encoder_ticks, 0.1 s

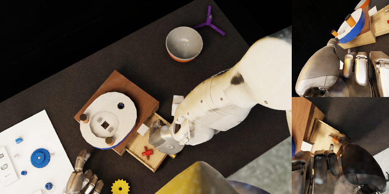R joints 124 -7 -76 114 -137 -16 -12, 329 -109 49, 40 -19 -90, 7 -97 24, 27, tips -43 -76 195, -40 -112 198, -22 -78 99, -2 -81 93, 16 -87 81. L joints 21 -64 33 117 18 -32 -4, 384 130 97, 63 -78 0, 0 0 -100, 54, tips -49 65 193, -48 132 199, -20 79 100, 0 81 94, 18 85 83. Camera 222 31 955, 26 -15 -95, -50 -86 0
3463,1970,1187,3350,485,1867,1910,27,-43,-76,195,-40,-112,198,-22,-78,99,-2,-81,93,16,-87,81,2284,1322,2426,3374,2254,1682,2008,54,-49,65,193,-48,132,199,-20,79,100,0,81,94,18,85,83

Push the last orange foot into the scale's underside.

3457,1971,1186,3346,483,1868,1907,26,-43,-75,195,-40,-113,198,-22,-78,99,-2,-81,93,16,-87,81,2284,1322,2426,3374,2254,1682,2008,55,-49,65,193,-48,132,199,-20,79,100,0,81,94,18,85,83
